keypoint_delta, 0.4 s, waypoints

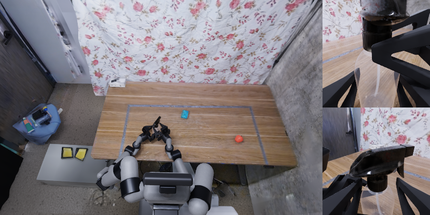R -32 1170 610, -57 0 82, 82 -1 57, 55. L -39 1221 616, 81 -1 59, 59 1 -81, 55. Camera 1298, 0 83 55, 100 0 0

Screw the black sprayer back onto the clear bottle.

R526499469493502492497502501 L499501500514500482487500519
